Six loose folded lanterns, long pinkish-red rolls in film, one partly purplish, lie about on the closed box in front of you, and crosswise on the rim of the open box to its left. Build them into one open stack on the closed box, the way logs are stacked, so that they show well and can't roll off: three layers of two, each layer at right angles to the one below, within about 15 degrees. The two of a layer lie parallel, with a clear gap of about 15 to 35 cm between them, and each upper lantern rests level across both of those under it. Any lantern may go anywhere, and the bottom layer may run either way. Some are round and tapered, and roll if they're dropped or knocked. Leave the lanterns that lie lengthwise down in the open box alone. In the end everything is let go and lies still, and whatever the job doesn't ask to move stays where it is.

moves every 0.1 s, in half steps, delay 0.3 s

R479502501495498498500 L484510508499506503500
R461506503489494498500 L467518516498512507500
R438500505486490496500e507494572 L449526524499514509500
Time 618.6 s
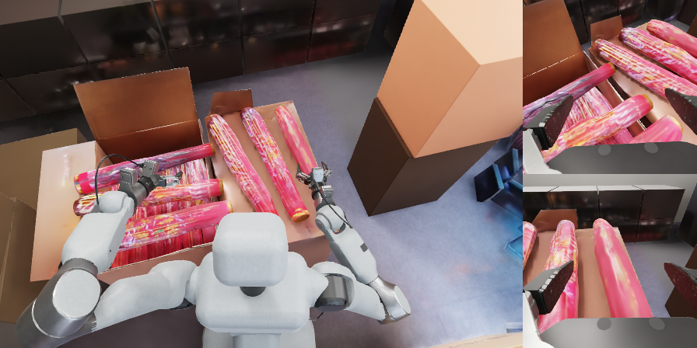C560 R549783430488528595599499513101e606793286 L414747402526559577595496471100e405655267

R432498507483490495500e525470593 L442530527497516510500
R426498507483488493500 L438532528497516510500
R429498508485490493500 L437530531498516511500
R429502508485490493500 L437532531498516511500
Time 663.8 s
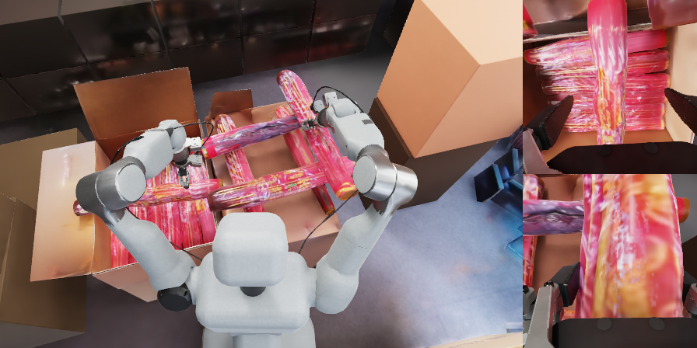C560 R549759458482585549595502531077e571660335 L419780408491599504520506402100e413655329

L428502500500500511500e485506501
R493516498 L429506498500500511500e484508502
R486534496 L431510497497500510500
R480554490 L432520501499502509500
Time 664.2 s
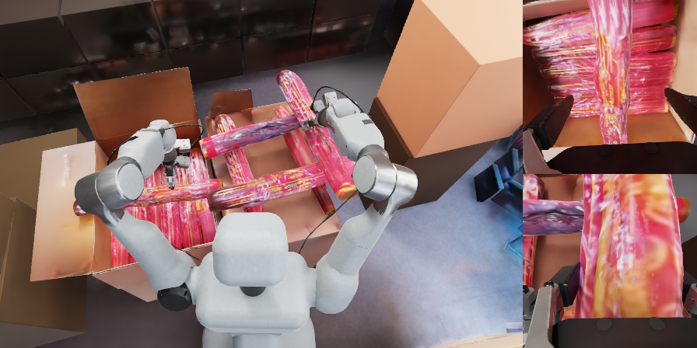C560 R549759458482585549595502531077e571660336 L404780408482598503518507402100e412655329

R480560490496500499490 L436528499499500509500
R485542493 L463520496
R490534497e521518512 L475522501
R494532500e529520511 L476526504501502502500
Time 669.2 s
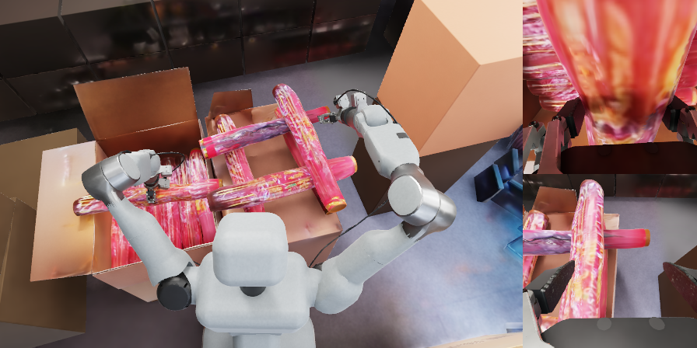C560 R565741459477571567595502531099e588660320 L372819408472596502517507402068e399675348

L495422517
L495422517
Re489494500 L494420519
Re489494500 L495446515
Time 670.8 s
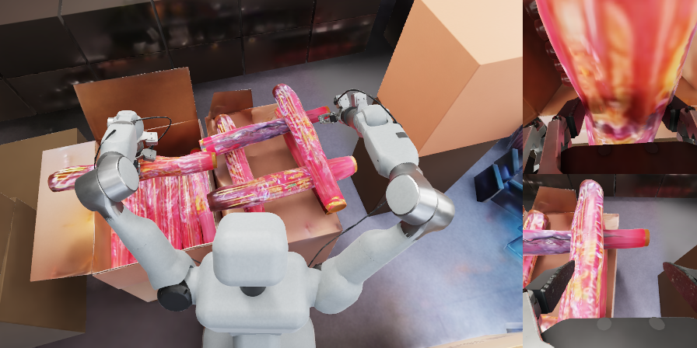C560 R565741459477571567595502531099e586660320 L370775414472596502517507402068e408659334

L500476506
L500478506
L500478506
L500478506
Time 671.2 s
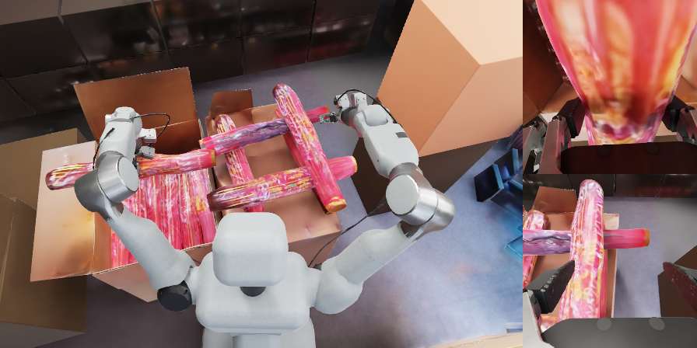C560 R565741459477571567595502531099e586660320 L370772414472596502517507402068e409659333

L502482506
L501488504
L501492504
L501494502
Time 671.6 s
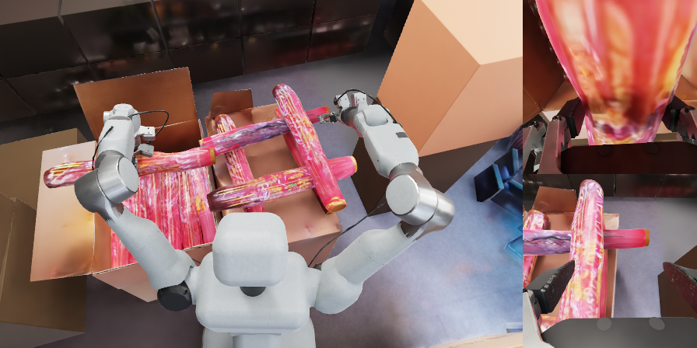C560 R565741459477571567595502531099e586660320 L369768415472596502517507402068e409658333

L501494502
L503496501
hold
hold
hold
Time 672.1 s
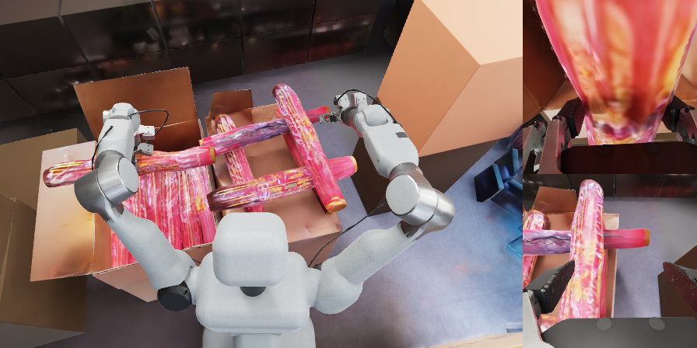C560 R565741459477571567595502531099e586660320 L370767415472596502517507402068e409658332

hold
L518500504498508501490
L537500508498514501490
L557500511500522500490
L564500513500526500490
L570500511500526500490
L570502511500526500490
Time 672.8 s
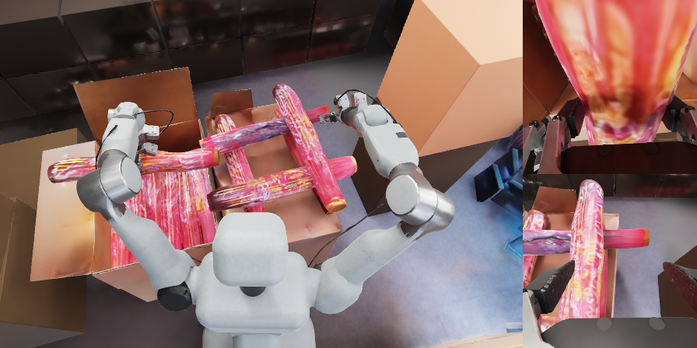C560 R565741459477571567595502531099e586660320 L373767416472596503512507401068e411657332

L570502511500526500490
L569502514500526500490e498498494
L569502514500526500490e492500496
L572502512499526498490
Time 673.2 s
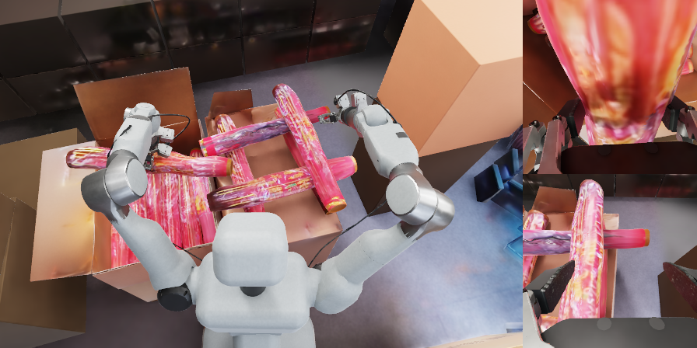C560 R565741459477571567595502531099e586660320 L389767419473596509492507401068e415655331

L570502513499526498490
L569500514500526500490
L568502512500526500490
L570504511500526500490e491506505
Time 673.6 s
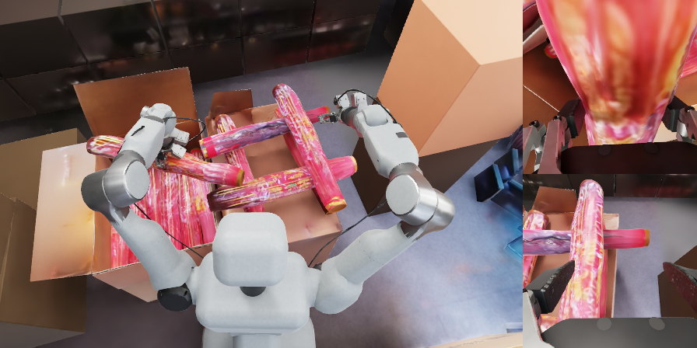C560 R565741459477571567595502531099e586660320 L403767422476596513473507404068e416654330

L570504511500526500490e486508509
L574506512499526496490
L572504512499526498490
L569502514500526500490
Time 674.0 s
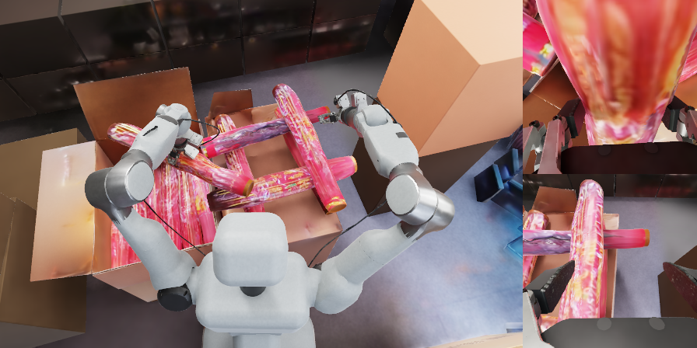C560 R565741459477571567595502531099e586660320 L417767425478596518456507410068e418654331

L569502514500526500490e496510518
L569504516500526500490e490514520
L573504514499526498490
L571502515499526498490
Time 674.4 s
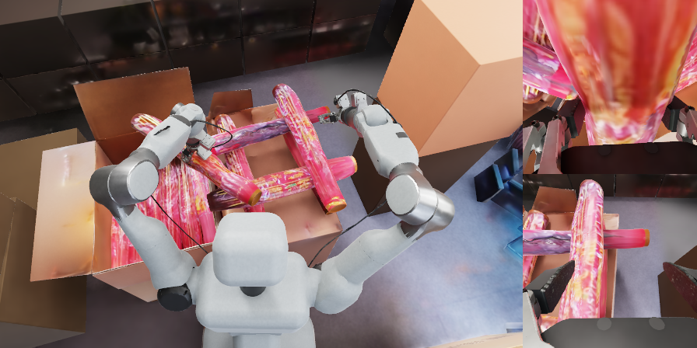C560 R565741459477571567595502531099e586660320 L431767427482596521440507420068e419655333

L569500516500526500490
L569502516500526500490e499516526
L571502515499526498490e491520529
L573504514499526496490
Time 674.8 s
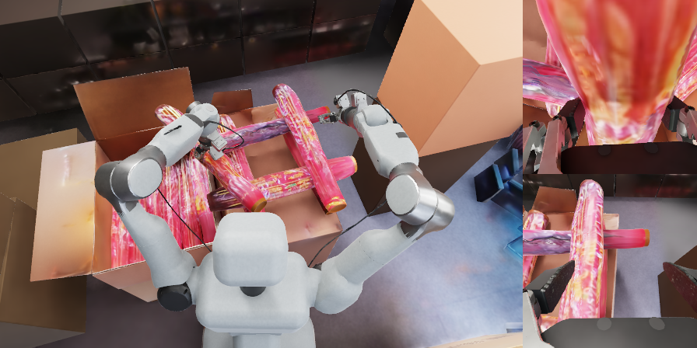C560 R565741459477571567595502531099e586660320 L446767430487596524426506433068e420657337

L571502515501524497490
L571500515502524499490
L569506514500526500490e501524533
L565510515499524498490e494530538
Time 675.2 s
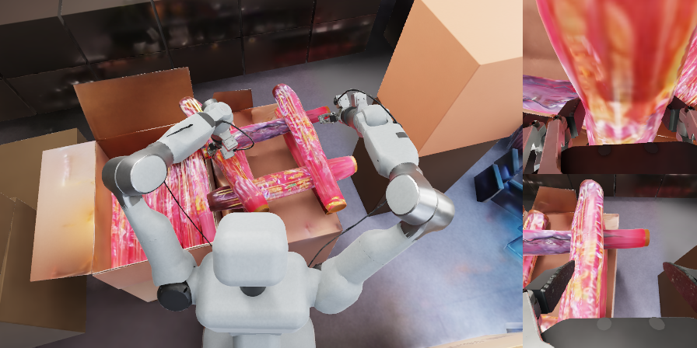C560 R565741459477571567595502531099e586660320 L460768432492596526415507448068e421660342

L543510508499514496490
L525518506499508498490
L521526505500508500490e489526527
L520532503500508500490e484530531
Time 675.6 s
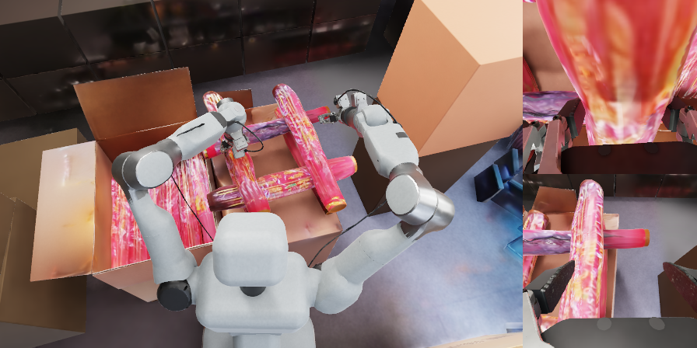C560 R565741459477571567595502531099e586660320 L472768434496596527408506462068e423663347

L522526501499506498490
L513516500
L504514501
L501514502e478524516
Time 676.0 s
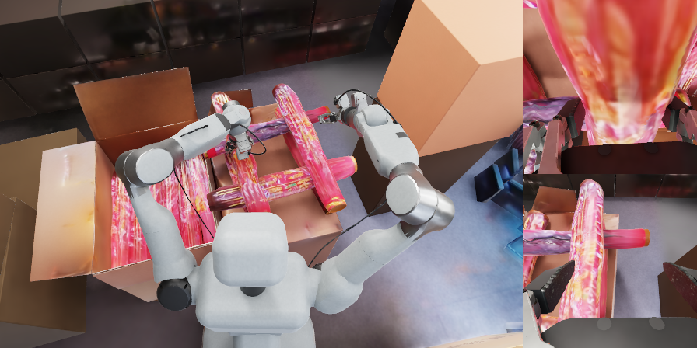C560 R565741459477571567595502531099e586660320 L476772436497596528406507468068e422667352

L500518500e473528520
L505520496
L503518497
L502516499
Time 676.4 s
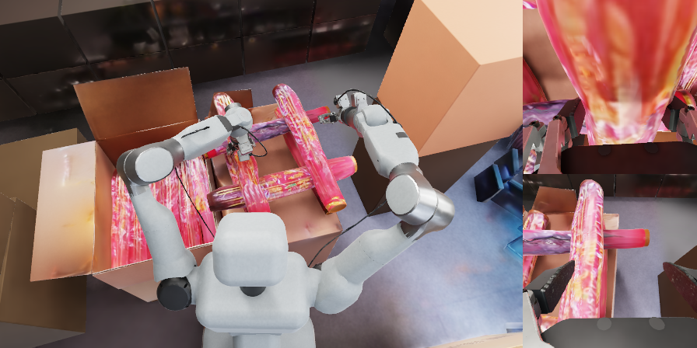C560 R565741459477571567595502531099e586660320 L477775436497596528405506469068e421669354

L500512500
L498506501499502498534e484516510
L498504501499500498534e484514508
L501504497499500498529
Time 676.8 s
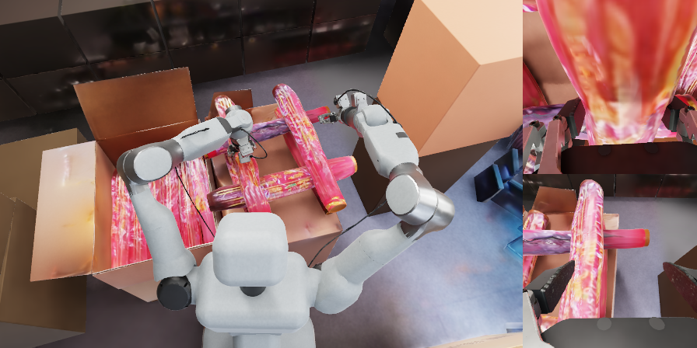C560 R565741459477571567595502531099e586660320 L478778436498596528405507469068e419672356

L501504497498500501511
L499506498
L497504499
L497504499
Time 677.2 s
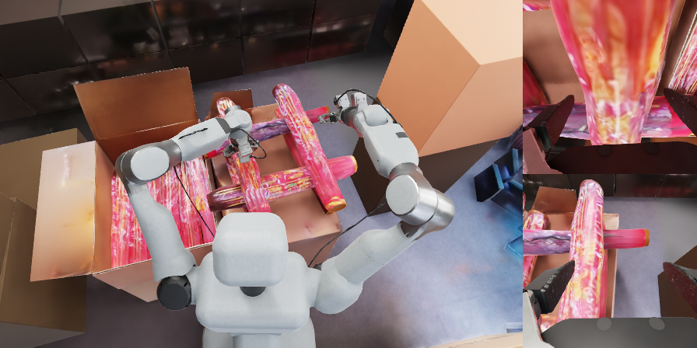C560 R565741459477571567595502531099e586660320 L478778436499596528405507469100e418673357

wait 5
L500482500
L497464499
L499432503
L499412503
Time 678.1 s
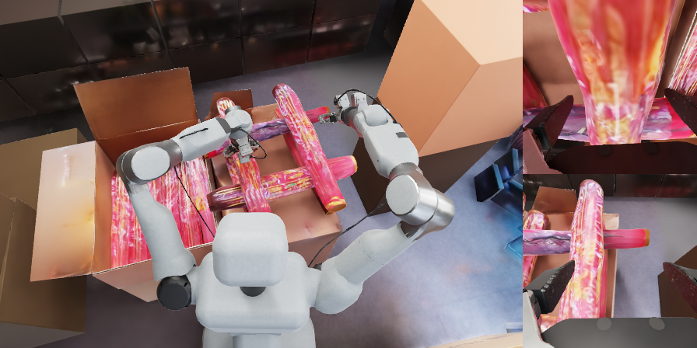C560 R565741459477571567595502531099e586660320 L478779436498596527405506469100e418673357

L495404504506500498500
L488406502508500497500
L480422497512498498500
L475434494514498497500
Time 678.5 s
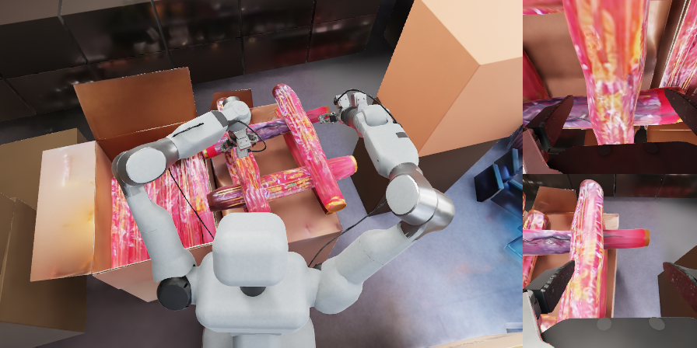C560 R565741459477571567595502531099e586660320 L476766435498596526405506469100e417670353

L467448486516500498500
L462452488518500498500
L467464484514500497500
L472472487512498498500e472484452
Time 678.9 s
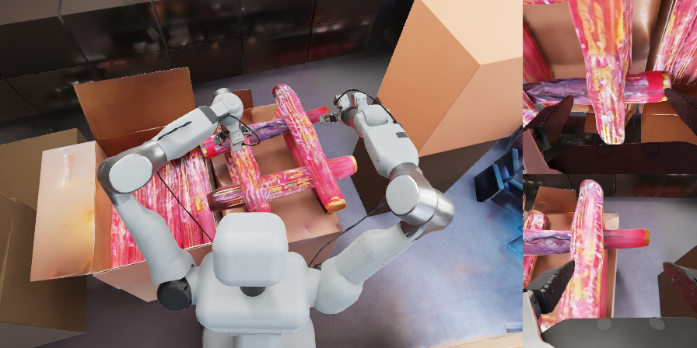C560 R565741459477571567595502531099e586660320 L472753434498595533405509469100e412665346

L487484492508500499500e490486472
L495492498
hold
hold
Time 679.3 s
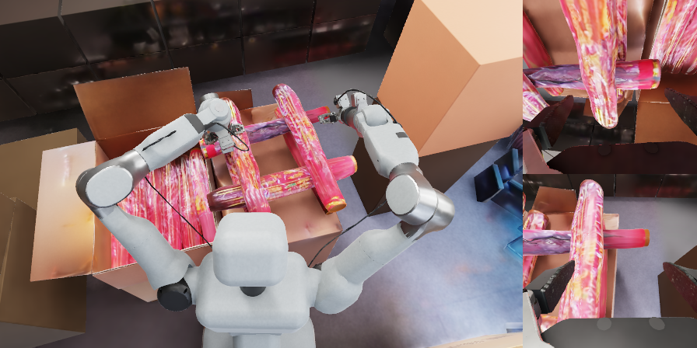C560 R565741459477571567595502531099e586660320 L465745432500590543406514470100e403663336

hold
hold
hold
hold
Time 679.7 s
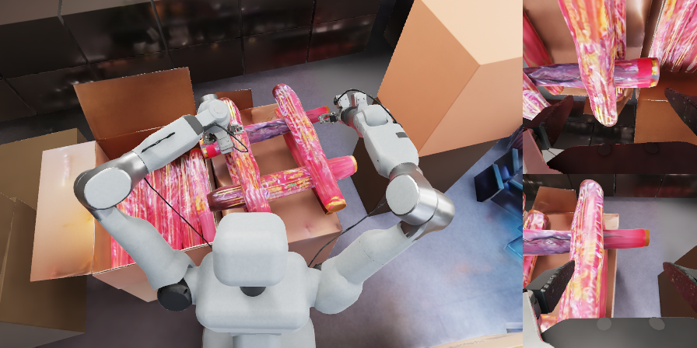C560 R565741459477571567595502531099e586660320 L465745432500590544406514470100e403662334

hold
hold
hold
hold
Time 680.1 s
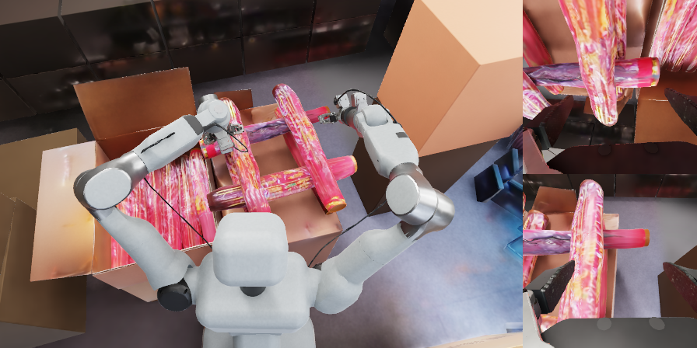C560 R565741459477571567595502531099e586660320 L465744432500590544406514470100e403662334

hold
hold
hold
hold
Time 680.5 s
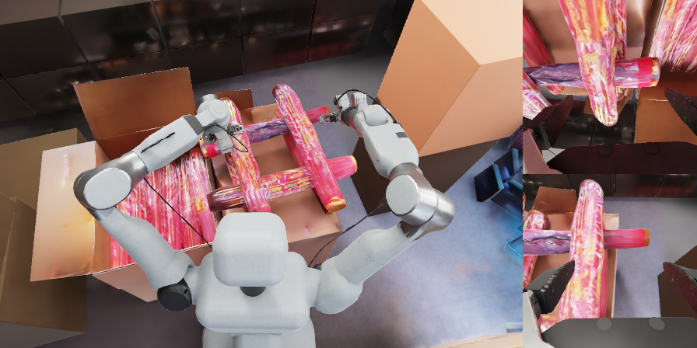C560 R565741459477571567595502531099e586659320 L465744432500590544406514470100e403662334

done
